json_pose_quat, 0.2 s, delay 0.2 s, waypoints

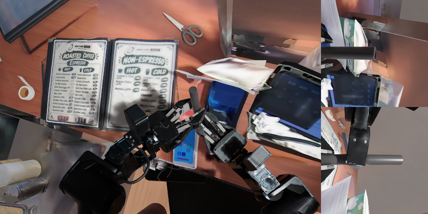R 329 0 166, 81 59 5, 58 -76 -30, 17. L 351 3 213, 46 -80 -38, -76 -58 31, 31. Camera 291 -59 871, 11 22 -97, -12 -97 -23
{"right": {"position": [0.329, 0.000, 0.166], "rotation": [0.328, -0.679, -0.111, -0.647], "gripper": 0.017}, "left": {"position": [0.351, 0.003, 0.213], "rotation": [0.358, 0.778, -0.288, 0.429], "gripper": 0.031}}

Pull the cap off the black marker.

{"right": {"position": [0.328, 0.000, 0.166], "rotation": [0.325, -0.679, -0.111, -0.648], "gripper": 0.001}, "left": {"position": [0.356, 0.003, 0.218], "rotation": [0.345, 0.787, -0.307, 0.408], "gripper": 0.032}}
